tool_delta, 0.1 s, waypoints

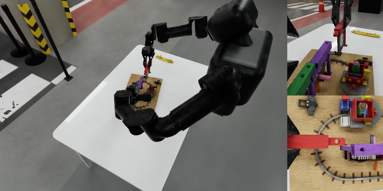R 31 936 1044, -5 96 -28, -96 3 27, 20. L -55 881 792, 12 50 86, -2 86 -50, 34. Camera 1082, 0 78 63, 100 0 0

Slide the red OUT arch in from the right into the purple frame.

R498512507499498498480 L500500500501500500501
